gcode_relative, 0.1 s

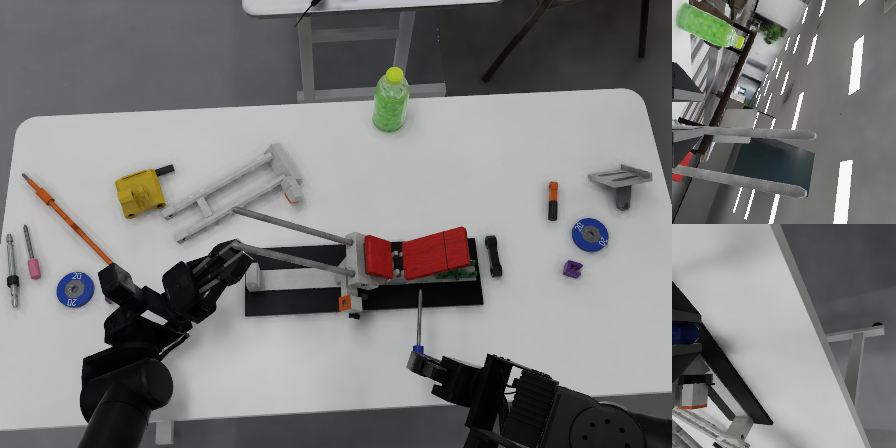R 317 -113 106, 44 48 -76, 15 80 59, 16. L 490 152 151, 46 -82 33, -87 -35 35, 20. Camera 154 25 1107, 37 -2 -93, -6 -100 0

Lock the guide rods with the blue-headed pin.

T1 G91 G1 X-1.7 Y17.7 Z-0.4 A1.7 B-0.9 C1.5 S0.0
T2 G91 G1 X0.0 Y0.0 Z0.0 A0.0 B0.0 C0.0 S21.1
